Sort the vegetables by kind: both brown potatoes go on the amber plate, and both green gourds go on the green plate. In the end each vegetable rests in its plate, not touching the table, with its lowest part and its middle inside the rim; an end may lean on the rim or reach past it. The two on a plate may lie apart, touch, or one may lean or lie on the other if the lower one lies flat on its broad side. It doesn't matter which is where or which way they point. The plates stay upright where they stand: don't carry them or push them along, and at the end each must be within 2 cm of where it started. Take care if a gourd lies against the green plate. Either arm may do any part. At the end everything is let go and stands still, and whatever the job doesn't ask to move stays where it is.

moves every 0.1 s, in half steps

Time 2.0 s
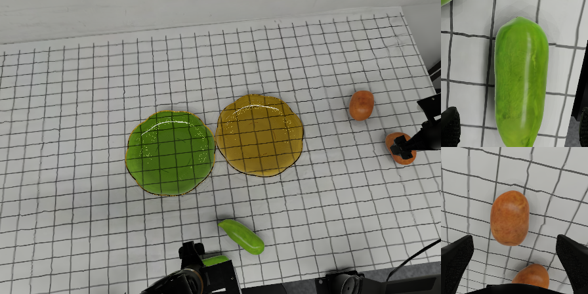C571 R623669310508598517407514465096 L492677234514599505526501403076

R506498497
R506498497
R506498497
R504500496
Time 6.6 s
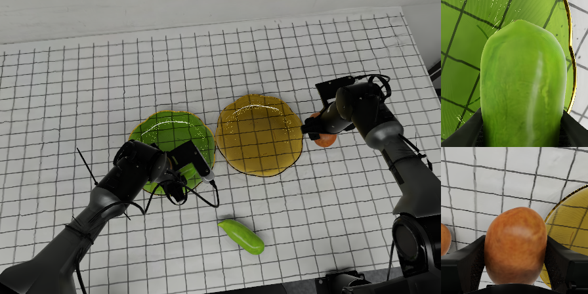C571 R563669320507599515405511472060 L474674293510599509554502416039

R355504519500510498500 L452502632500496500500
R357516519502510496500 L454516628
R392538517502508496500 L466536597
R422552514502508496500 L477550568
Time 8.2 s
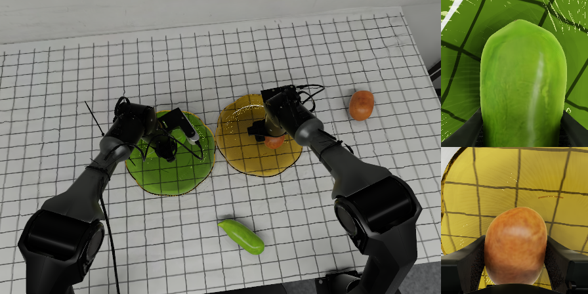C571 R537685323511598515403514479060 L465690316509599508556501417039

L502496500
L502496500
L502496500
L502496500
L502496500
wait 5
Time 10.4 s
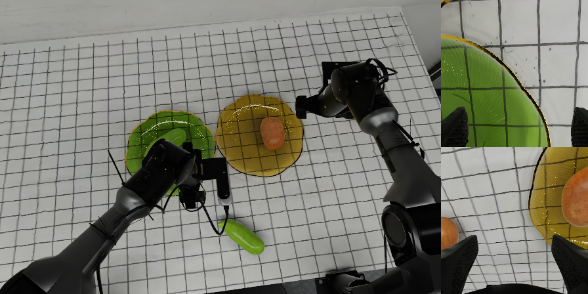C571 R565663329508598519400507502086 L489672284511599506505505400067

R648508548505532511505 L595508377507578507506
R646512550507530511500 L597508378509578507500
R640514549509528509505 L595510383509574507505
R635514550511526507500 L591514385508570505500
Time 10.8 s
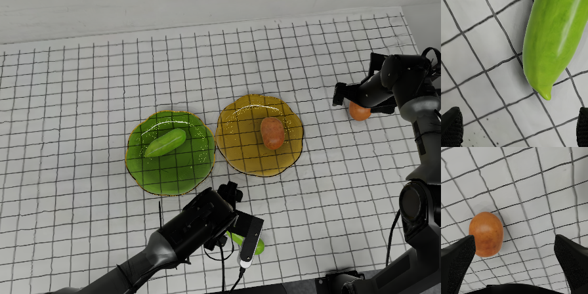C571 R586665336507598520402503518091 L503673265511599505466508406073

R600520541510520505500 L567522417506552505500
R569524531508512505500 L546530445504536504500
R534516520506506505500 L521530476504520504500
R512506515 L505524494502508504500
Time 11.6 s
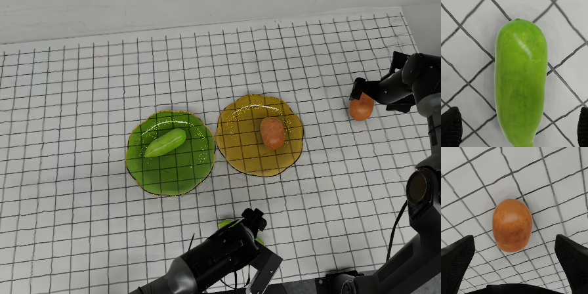C571 R600670341507597523404500527093 L512675253512599505444511418074

R501496506 L496512504
R502498504 L496508502
L498504502
hold
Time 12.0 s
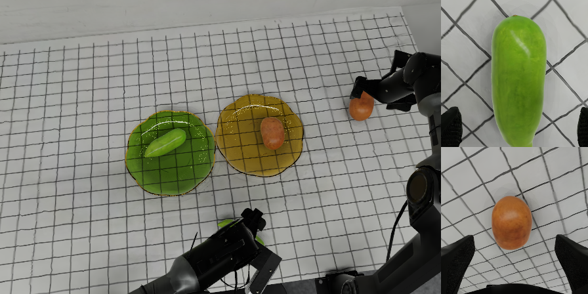C571 R601670342506597524404499527093 L512677253511599505443510418074

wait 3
R502518504 L502516502
R501536508 L504534502
R503558512500502500500 L506550505
R501572512 L508558505
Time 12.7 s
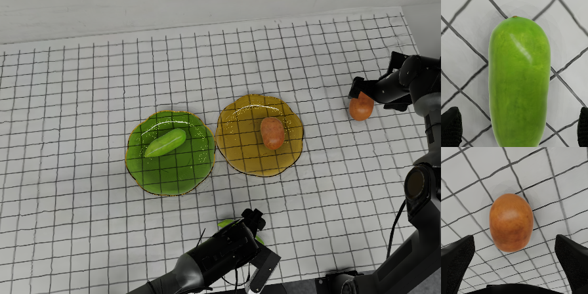C571 R601675344506596525404499527093 L512682253511599505443510418074

R499570508 L508552503
R499562506 L506544503
R498550504 L506536503
R498544504 L506534503
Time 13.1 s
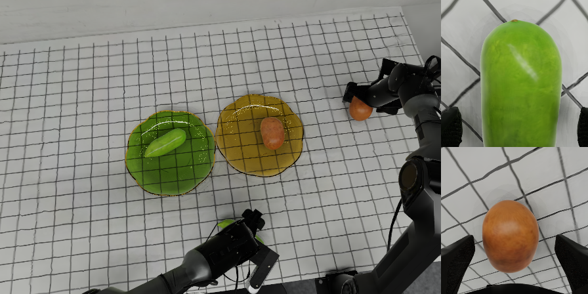C571 R602684346506597525404499527093 L513690254510599505443510418074

R496532500498502502495 L504524500500498500495
R496520496498502502495 L502514500500498500495
R495510493498502502490 L500504498500498500490
R495508491496502502490 L500500498500500498490
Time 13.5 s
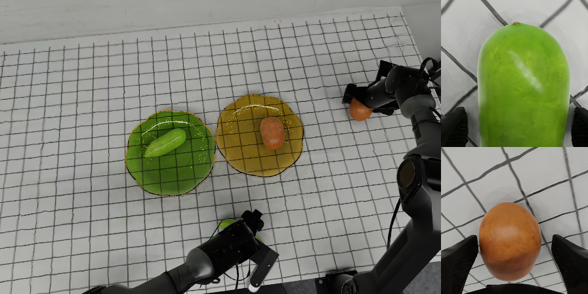C571 R602686347506596526404499527083 L513692254510599505443510418064

R495508491496502502490 L500500498500498500490
R495508491496502500490 L500500498500500500490
R497506492496502500490 L502498498500498500490
R495504493498500500490 L502498498500500500490
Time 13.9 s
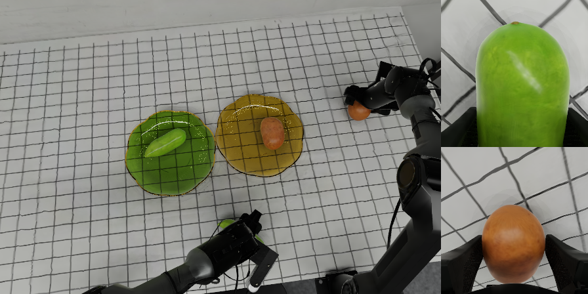C571 R602687346506597525404499529068 L513693254510599505443510418049

R498502496498500500490 L502498498500500500490
R498500498498500500490 L500498498500500500490
R500498498500500500490 L500498500500500500490
R500498498500500500490 L500498500500500500490
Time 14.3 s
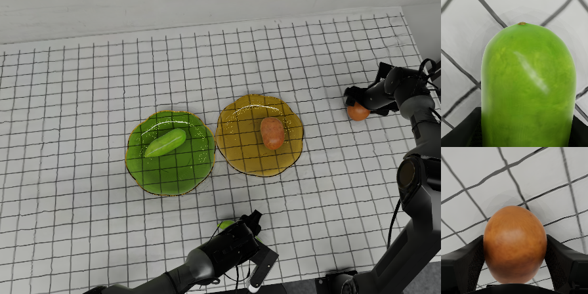C571 R601687346506597524404499529063 L513693254510599505443510418044

R500498498500498500490 L500498500500500500495
R500498500500498500495 L500498500500500500495
R500498500500500500495 L500498500500500500495
R498476498500500500495 L500484500500500500505
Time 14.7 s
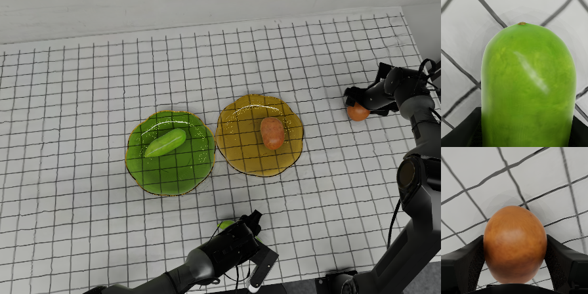C571 R601687346506597524404499529063 L513692254510599505443510418043

R498454496500500500505 L500468500
R471420489500498500500 L491440507500496498500
R445392486504496498500 L482416514500490498500
R400402479504490498500 L455418542500476498500
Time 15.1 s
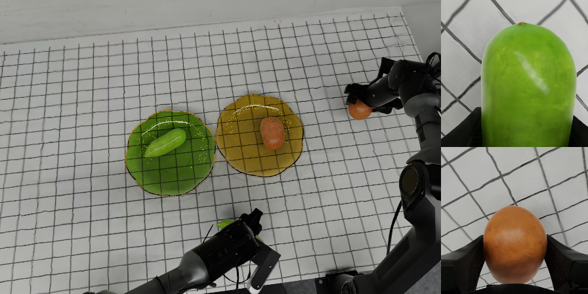C571 R596676343505597523404499527063 L512684255511599505445511417043

R368426472504486498500 L433428565500464500500
R349460460500484500500 L413452583500454500500
R344480455500484502500 L406468591500450502500
R348484458500484500500 L406480593500448500500
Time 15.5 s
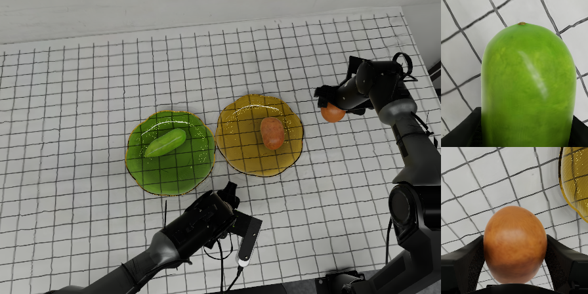C571 R571669336503597523402499518063 L500676268509599508468511406043

R347482464502482500500 L404488590498446500500
R347480468504482500500 L406488591500446500500
R347480464504482500500 L406488593500446498500
R347484460504482500500 L408496593500448500500
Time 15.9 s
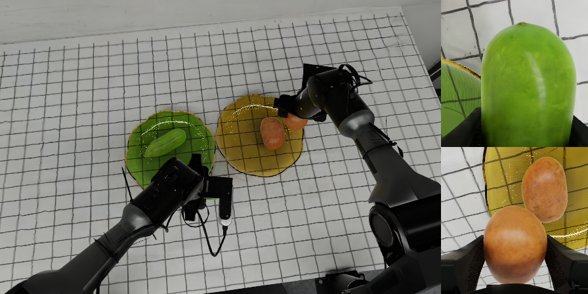C571 R545666329500597524400499506063 L486674283507599511498511401043

R350486458502482500500 L406508591498450500500
R351506462502482500500 L417528580498458500500
R352522470502482500500 L428542569498464500500
R391554484502488500500 L453552549500476500500
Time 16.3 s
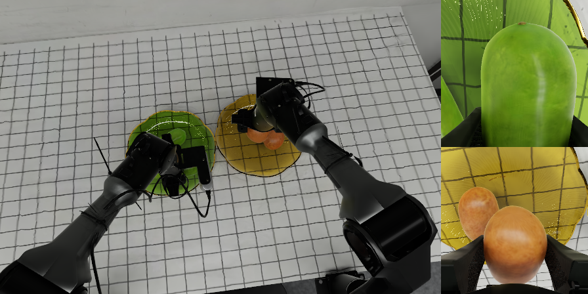C571 R521668321498597523400499495063 L473679296503599510521509403043

R426576496 L472554535502484500500
R463572510 L488546523502492500500
R486564515 L493542511
R495552514 L495540506
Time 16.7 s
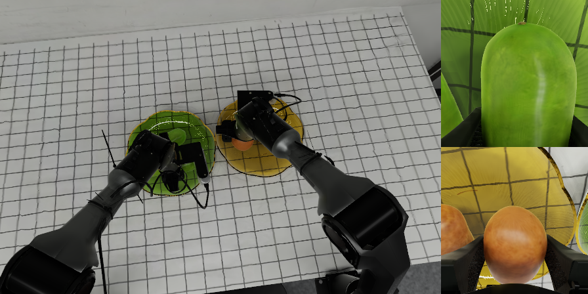C571 R514680321498597523400499493063 L472686299503599511525510404044

R495544514 L495538506
R495530510 L496528504
R497516508 L496516504
R497506508 L496510504
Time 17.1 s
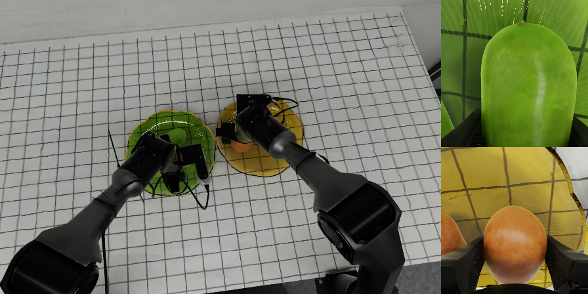C571 R514684321498597523400499494063 L472689299503599511525510404044

R497504508 L496508504
R497502508 L496506504
R497502508 L496506504
R497502506 L496506502
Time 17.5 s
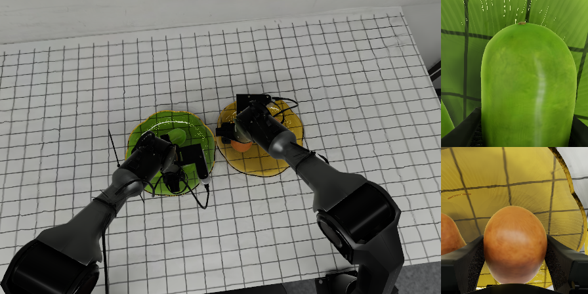C571 R514684321498597524400499493063 L472689299503599511526510404044

R498500504 L498504502
hold
hold
hold
hold
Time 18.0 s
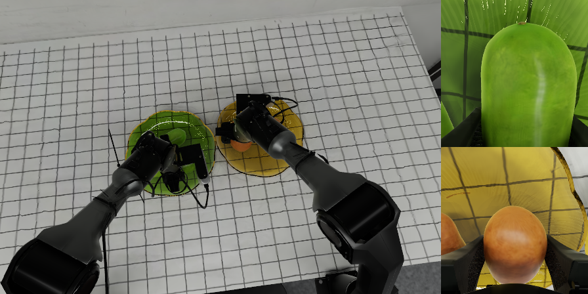C571 R514684322497597524400499493063 L471690299503599511526510404044

R500500502500500500517 L500498500500500500517
R500498502500500500517 L500498500500500500517
R500478498502500500510 L498478498500500500510
R500458496 L498456496
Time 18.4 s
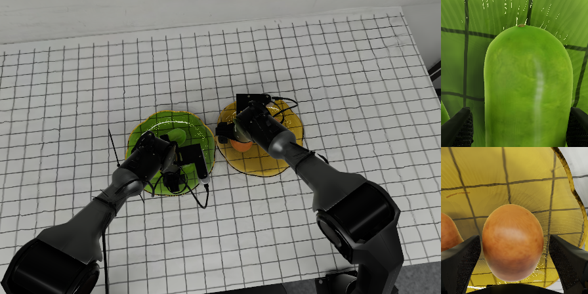C571 R514684322497597525400499493079 L471689299503599511526510404059

R513422475502500502500 L489416475504500496508
R525392454503500506500 L481384454509500495508
R544392424503500510516 L468382424515500492527
R556412403503502512516 L460396401519502490523
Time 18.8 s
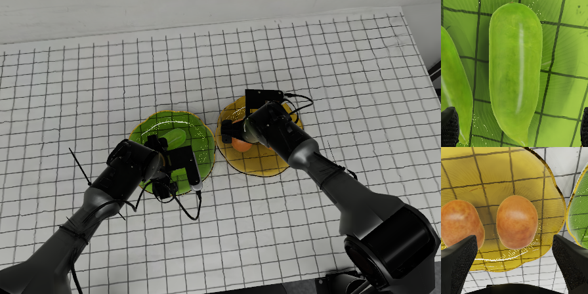C571 R518667315493596529400495494090 L468672292506598518527516405083

R554442411501502510513 L461428407515502492522
R543462432503502508506 L473448429513502493512
R526482465501500506500 L488470465509500495506
R514494483 L498484484504500496500
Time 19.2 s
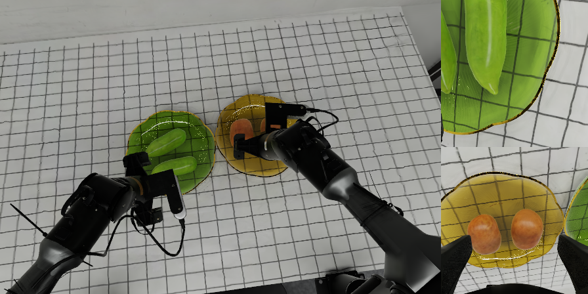C571 R524661305490595530401491494099 L462665281508597524528520406099

R507500493 L502492496
R505500494 L504494498
R505500494 L504494498
R504500496 L504494498
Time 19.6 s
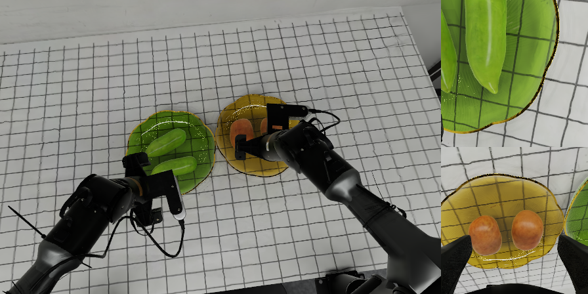C571 R524661304489595530401490494099 L462664281508597524528521406099

L502496498
L502496498
hold
hold
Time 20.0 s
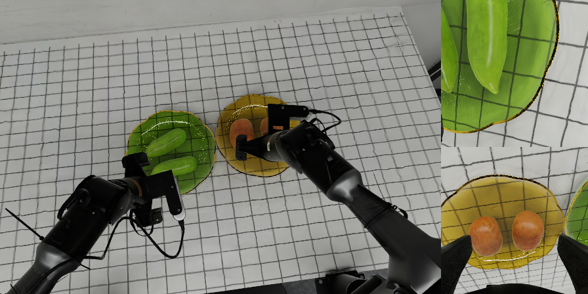C571 R525661304489595530401490494099 L463664281509597524528521406099

hold
hold
hold
hold
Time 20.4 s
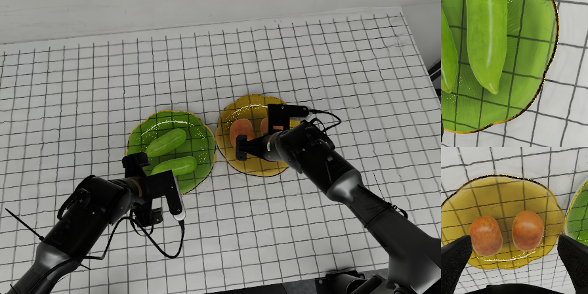C571 R525661304489595530401490494099 L463664281509597524528521406099

hold
hold
hold
hold
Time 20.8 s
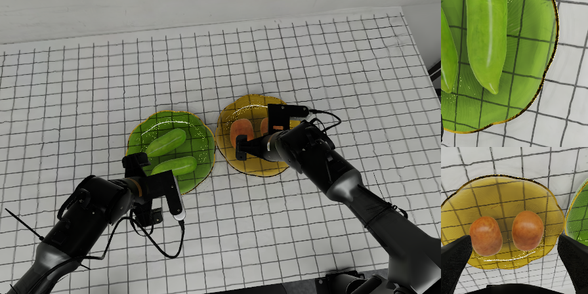C571 R525661304489595530401490494099 L463664281509597524528521406099

hold
hold
hold
hold
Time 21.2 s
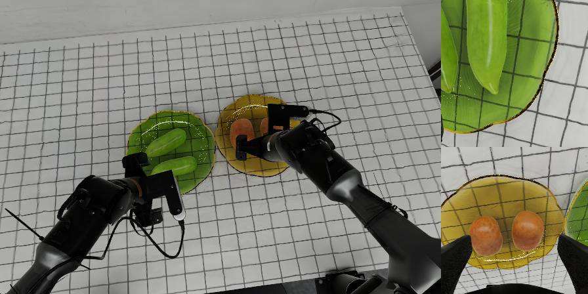C571 R525661304489595530401490494099 L463664281509597524528521406099

done
